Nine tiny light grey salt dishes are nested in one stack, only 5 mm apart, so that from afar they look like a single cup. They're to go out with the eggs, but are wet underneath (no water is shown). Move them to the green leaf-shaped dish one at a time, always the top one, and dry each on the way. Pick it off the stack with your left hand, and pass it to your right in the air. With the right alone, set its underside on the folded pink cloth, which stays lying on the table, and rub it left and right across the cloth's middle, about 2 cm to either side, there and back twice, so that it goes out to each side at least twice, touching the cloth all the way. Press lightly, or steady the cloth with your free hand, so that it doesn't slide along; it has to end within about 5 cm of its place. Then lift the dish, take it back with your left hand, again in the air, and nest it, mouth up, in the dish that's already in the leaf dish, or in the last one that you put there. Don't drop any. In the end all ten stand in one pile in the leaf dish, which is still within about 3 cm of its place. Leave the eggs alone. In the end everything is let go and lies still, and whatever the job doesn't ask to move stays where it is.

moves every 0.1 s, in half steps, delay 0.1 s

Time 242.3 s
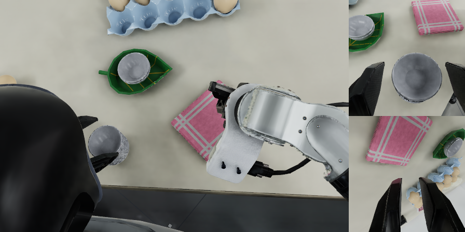C563 R477655321464581547418449525019e525628268 L430664318574550546553500415067e375636257

L502514498
L502508498
hold
hold
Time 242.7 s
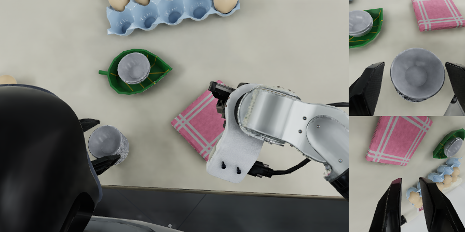C563 R477655321464581547418449525019e525628268 L430666317574550546553500415067e375637256

hold
L502500498498502500478
L502500498498502500478
L500500500498500500488
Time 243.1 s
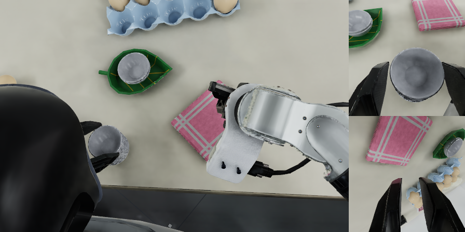C563 R477655321464581547418449525019e525628268 L430666317574550545552500415057e375637256

L500500500500500500490
L500500500500500500490
L500500500500500500490
L500480500
L500460500
L523448505500508500490
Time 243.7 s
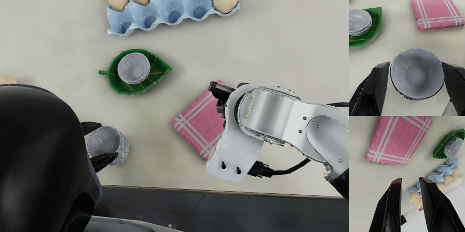C563 R477655321464581547418449525019e525628268 L430666317574551545552499415056e375637257

L546448510502514498490
L585468516500520498490
L611492517496526499490
L628512516494530501490
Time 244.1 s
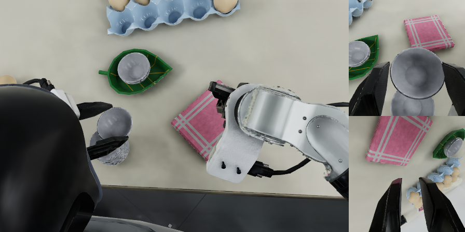C563 R477655321464581547418449525019e525628268 L441656321579548539544502410056e377638270

L625528515491530505490
L615530514493526507490
L603528518497522506490
L573522516499516504490
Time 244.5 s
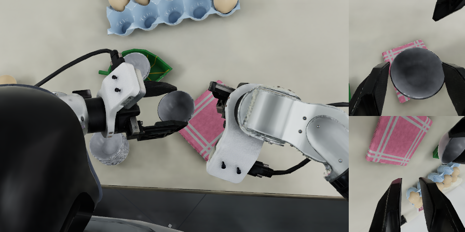C563 R477655321464581547418449525019e525628268 L461656323584548524527499404056e388642289

L549514515501510504490
L524504511
L513496506
L505492507
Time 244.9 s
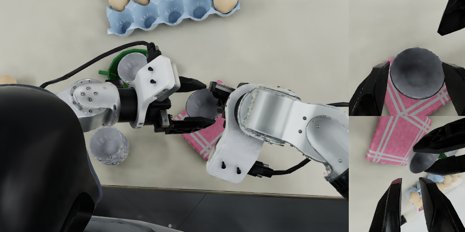C563 R477655321464581547418449525019e525628268 L471661325584552516520497402056e396643296

L505488507506502497490
L505488507506502497490
L505486507506500497490
L505490505
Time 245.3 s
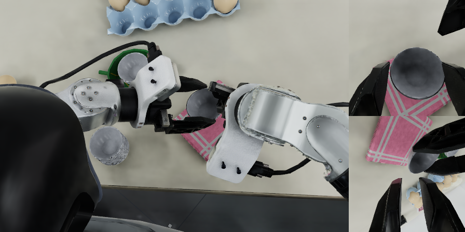C563 R477655321464581547418449525019e525628268 L471661325584551516520498402056e396643296

L503494504
L502494502
L500496502
hold
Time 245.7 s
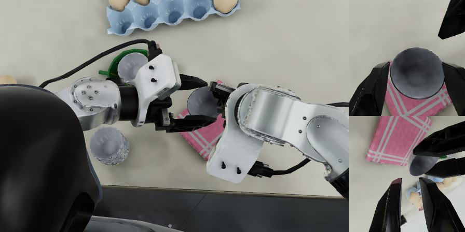C563 R477655321464581547418449525019e525628268 L471660325585551516520499402056e397643296

hold
hold
R495508505
R491516507
R484530516
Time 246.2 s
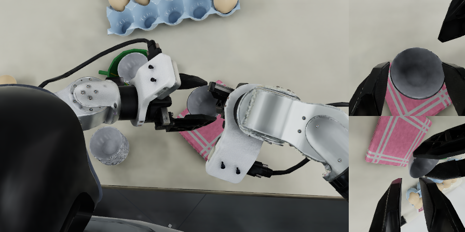C563 R477655321463581546418448525019e524629269 L472660325585550517520499402056e397642296

R481540521
R484536518
R492526513
R497512506500500498481
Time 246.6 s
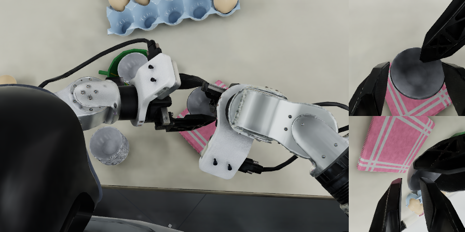C563 R474661324463581547418448525019e522633271 L472660325585550517520499402056e397642296

R498504502500500498481
R498502500500498500493
hold
hold
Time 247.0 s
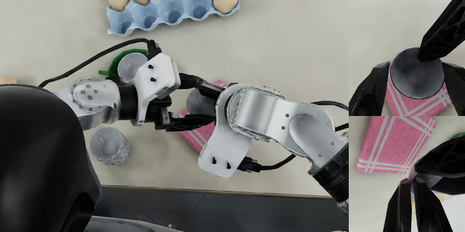C563 R474662325463581547418449525004e521633272 L471660326585550517520499402056e397642296

hold
L502500500500500500514
L502500500500500500513
L502500498500502500508
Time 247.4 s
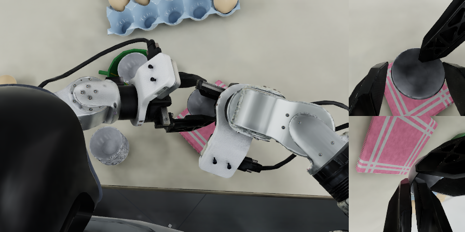C563 R474662325464581546418449525004e521633272 L472659326585550517520499402063e397642296

hold
hold
hold
R498512500 L490496499
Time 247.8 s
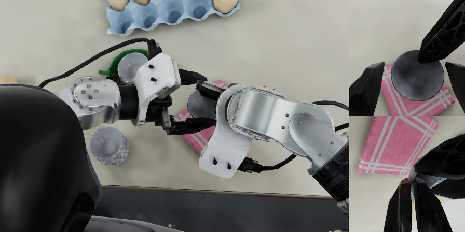C563 R474662325464581546417449525004e521633272 L472659325585550517519500402067e396642296

R498526498 L482488499
R500552498 L467474495
R500568498 L458466488
R502560500 L464472487
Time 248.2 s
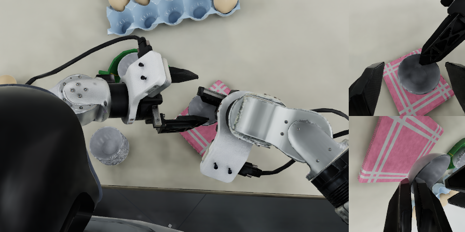C563 R473666324463581546418448525004e521635270 L469657326584551517520501402067e395641296

R502542500 L476478489
R492520501 L489490493
R482510501 L493498495
R477510497 L495502497
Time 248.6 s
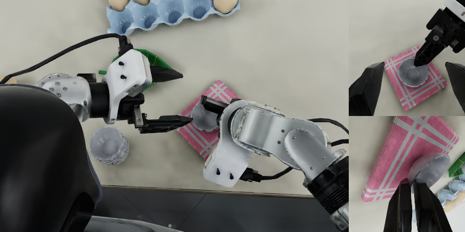C563 R472674325462580547418447524004e519638269 L464653324585550517519501402067e391639295

R477510497 L497504496
R477508497 L498504498
R479508495 L498504498
R505508491
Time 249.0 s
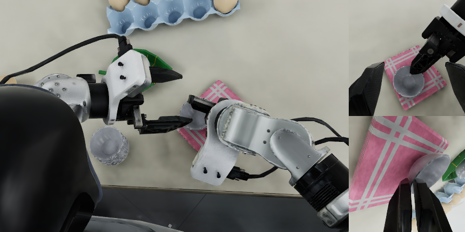C563 R468674326462579548419447524004e516640271 L464653324585550517519501402067e391639295

R529508490
R559508486
R577508485
R573506486
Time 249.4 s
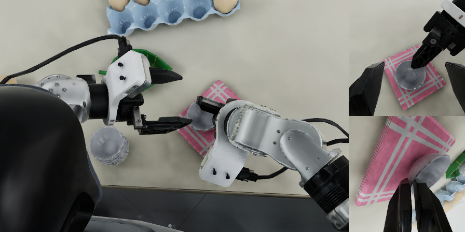C563 R473674325462579548418447523004e519638269 L464653324585550517519500402067e390640295

R561506487
R521506493
R492506497
R471508498
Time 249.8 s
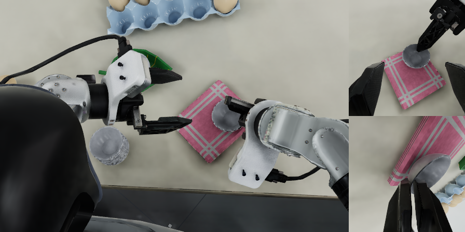C563 R480674324462579548418447523004e523633266 L464653324585550517519500402067e390640295

R467508497
R467508495
R467508495
R467508495
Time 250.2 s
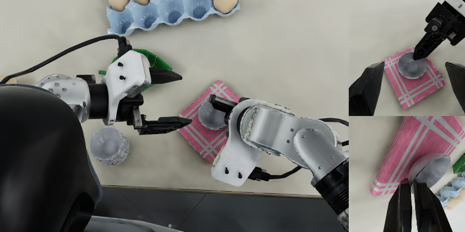C563 R475674325463579548419447524004e520637268 L464653324585550517519500402067e390640295

R467508495
R467508495
R467508495
R495508493
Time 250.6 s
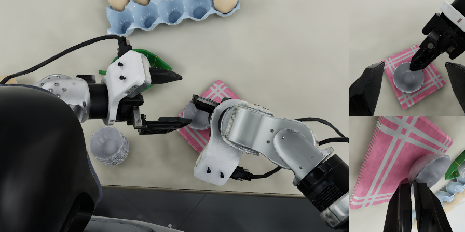C563 R469674326463580548418447524004e517639270 L464653324585550517519500402067e390640295

R525508488
R557506486
R575506485
R571506486
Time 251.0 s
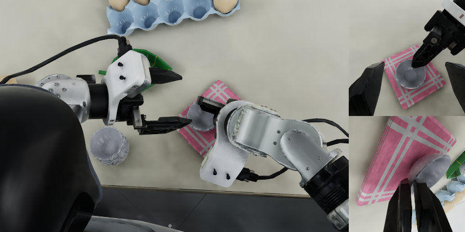C563 R473674325462579548418447523004e519638269 L464653324585550517519500402067e390640295

R559506488
R521506493
R492506497
R473508498
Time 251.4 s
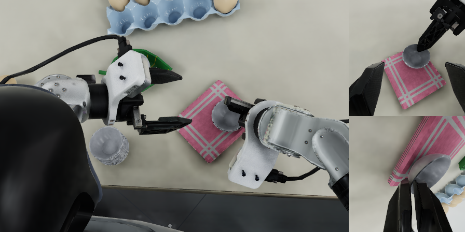C563 R480674324462579548418447523004e523633266 L464653324585550517519500402067e390640295

R467508497
R475494495
R485480494
R487450494 L508506503500500500505
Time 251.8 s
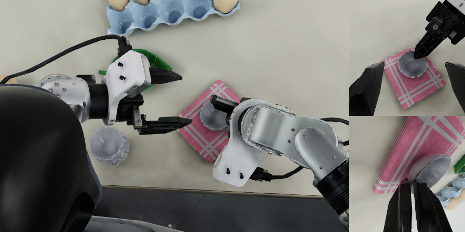C563 R476674325464580547418449524004e521636268 L464653324585550517519500402067e391640295

R482424501 L517514504500500500505
R486432502 L535528507
R490454499 L546534514
R498480498 L540530513
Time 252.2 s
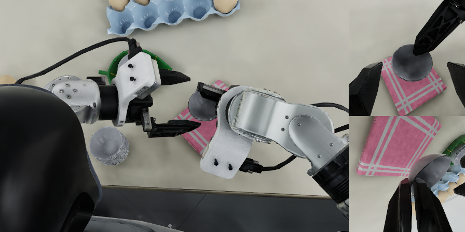C563 R474663325464581546417449524004e521634272 L467656324585550515519498402072e393641295

R500488500 L526522511
R500496500 L513510506
R500496500 L509500505
R500496500 L506496503
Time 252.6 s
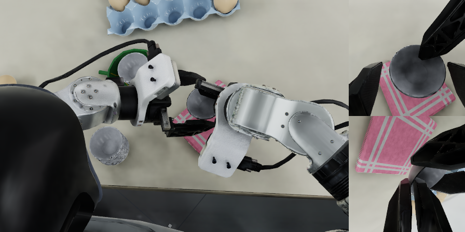C563 R474662325464581546418449525004e521633272 L471661326585551516520498402072e396643296

R500496500 L506494501
L504494501
L504494501
L504494499
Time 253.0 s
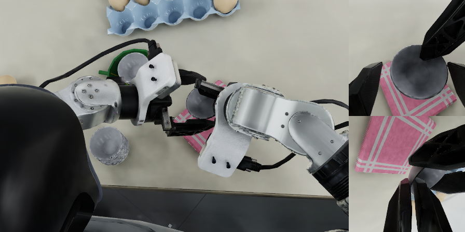C563 R473662325463581546418449524004e521633272 L471661326585551516520498402072e397643296

L504496499
hold
hold
hold
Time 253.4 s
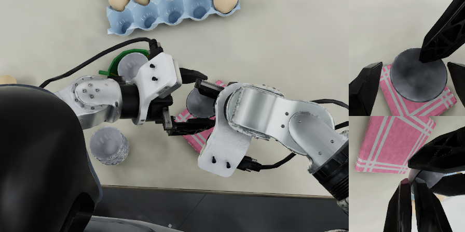C563 R474661325464581546418449524004e521633272 L472660326585550516519499402072e397642296

hold
L500500500500498500473
L500500500500498500473
L500500500500500500485
L498502500498500500490
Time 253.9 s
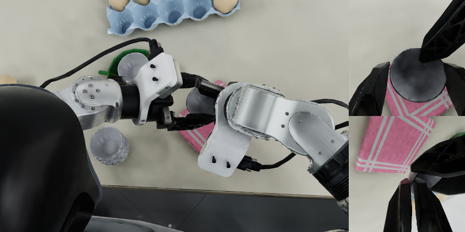C563 R474661325464581546418449525004e521633272 L472660326585550517519500402056e397643296

L498500500498500498490
L498500500500500500490
R500500500500500498516
R500500500500500498516
R500502500500500500512
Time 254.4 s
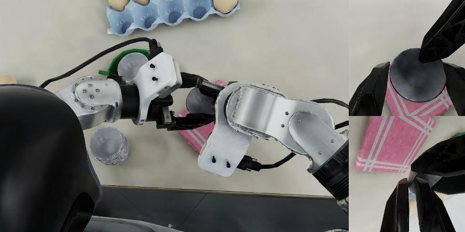C563 R474661325464581546418449524007e521633272 L472660326585550517519500402056e397643296

hold
hold
hold
hold
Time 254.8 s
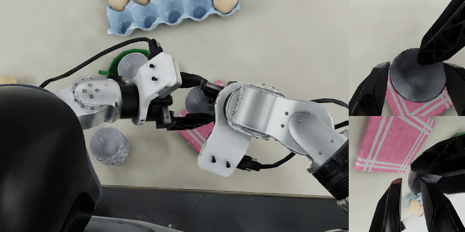C563 R474661325464581546418449524019e522632272 L472660326585550517519500402056e397642296

R507486491
R514470482
R515460478 L486500514500494500490
R513460480 L471498526500488500490
R506474487 L437494555500474498490
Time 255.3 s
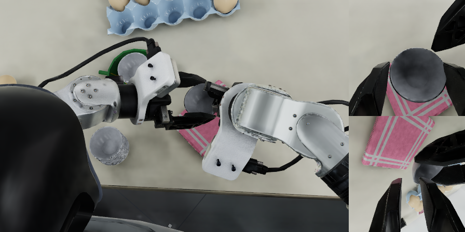C563 R476657322464581546417450524019e523630270 L470660327584551519522500402056e396642296

R501488494 L414490579500464498490
R500496498 L398494593500456498490
L398498597499456496490
L405516588499460496490
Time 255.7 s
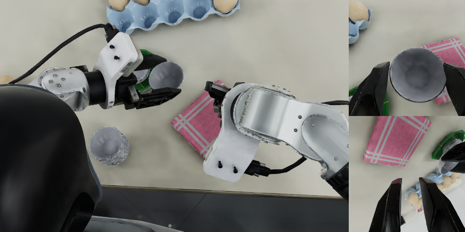C563 R476655321464581546417449524019e524629270 L457660338579552534539500408056e390641293

L414528581502462498490
L439532557502472500490
L461528538502480500490
L484514518502490500490
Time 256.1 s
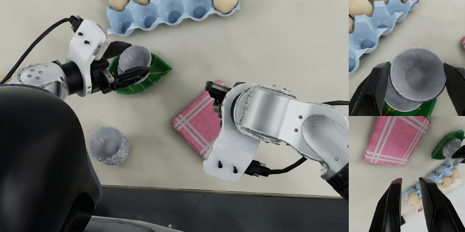C563 R476655321464581546418449524019e524629269 L442665352570551551560498420056e388641291

L493504509
L497498505
L499498504
hold
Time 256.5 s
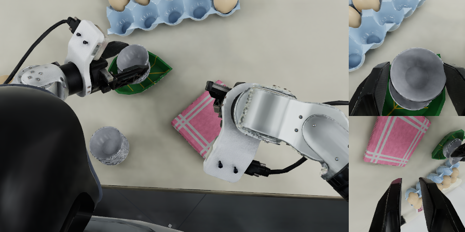C563 R477655321464581546418449524019e524629269 L441667353568551553562498421056e388642290

hold
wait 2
L496504499
L494508497
L493520495
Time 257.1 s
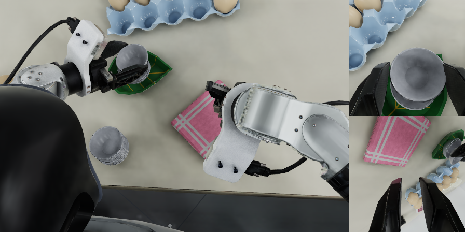C563 R477655321464581546418449524019e524629269 L440667354568551553562499422056e388642290

L491530495498500502490
L495528495
L499522494
L501514496
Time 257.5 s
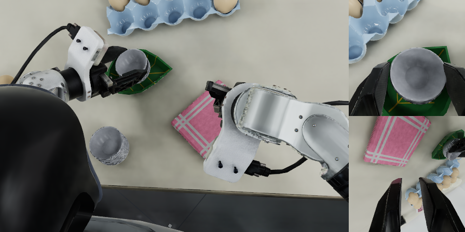C563 R477655321464581546418449524019e524629269 L439671354567551554563499422056e388643289

L501508496
L501506496498502502514
L501504496498502502513
L501504496498502502509
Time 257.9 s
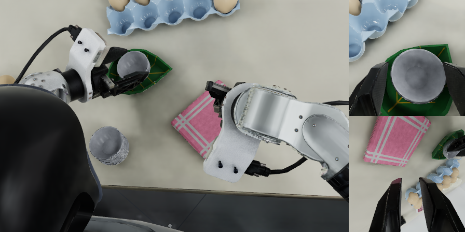C563 R477655321464581546418449524019e524629269 L439671353567551554563500422063e389643289

L501502496
hold
hold
L500488500
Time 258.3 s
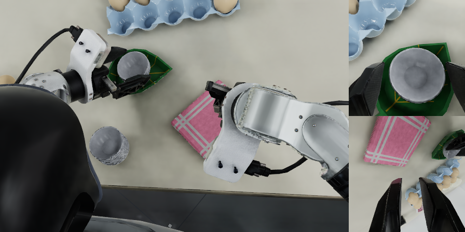C563 R477655321464581546418449524019e524629269 L439672353567552553562500422068e388643289

L500474500
L496456486500502498500
L494446473499504496500
L485458435499506496500
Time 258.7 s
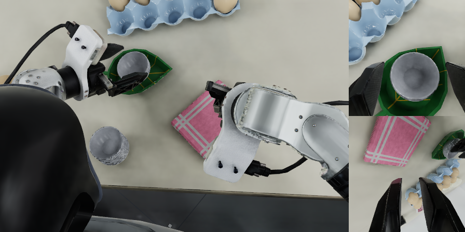C563 R477655321464581546418449524019e524629269 L439667352567552552561500421068e386641288

L478476404499508496500
L474486387501510496500
L478484388505512495500
L480486400507510495500
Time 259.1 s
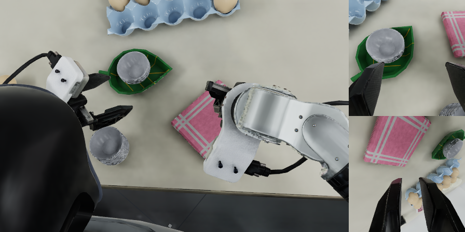C563 R477655321464581546418449524019e524629269 L433665334570554547557498418068e378640275

L483488409507510495500
L487488437507508495500
L490490461508506497500
L496494484
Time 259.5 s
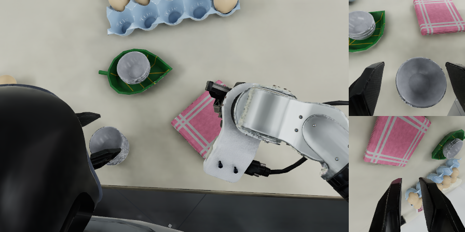C563 R477655321464581546418449524019e524629269 L431665319573551545553498415068e374636261

L497500492
L497502496
L497504496
L497504494
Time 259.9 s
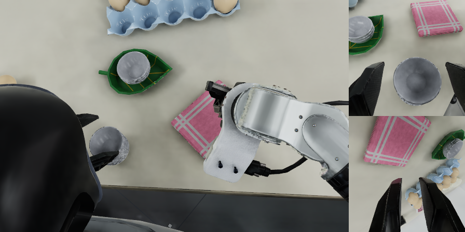C563 R477655321464581546418449524019e524629269 L430663318575549545551500414068e374635258

L497506494
L497504496
hold
hold
